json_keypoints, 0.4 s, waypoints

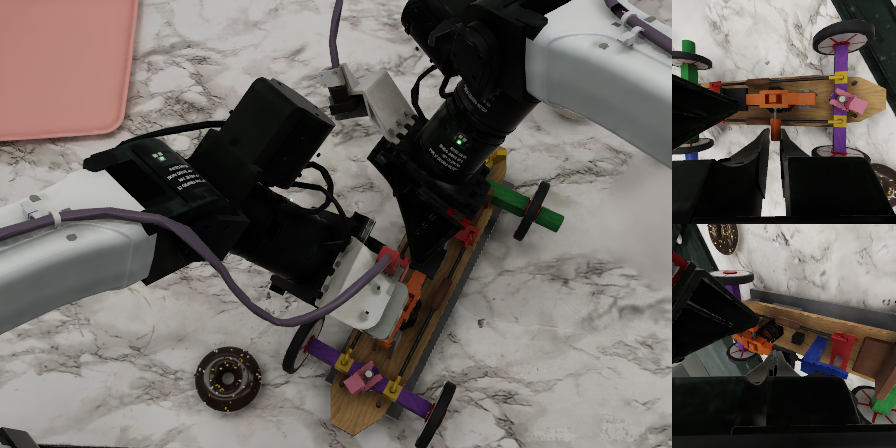R 241 -38 122, -30 50 -81, 79 -34 -51, 0. L 203 8 115, -15 -73 -67, -87 42 -26, 10. Camera 1 -1 697, 41 6 -91, 4 -100 -5
{"right": {"points": [277.2, -98.1, 219.0, 233.1, -34.4, 126.8, 248.9, -41.3, 116.7]}, "left": {"points": [221.0, 94.9, 195.4, 189.7, 13.9, 111.2, 215.6, 1.2, 119.1]}}

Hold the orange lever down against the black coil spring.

{"right": {"points": [276.3, -98.1, 219.6, 232.3, -34.2, 127.4, 248.4, -41.3, 117.1]}, "left": {"points": [219.3, 89.6, 196.2, 191.8, 6.4, 113.6, 209.2, -2.1, 118.7]}}
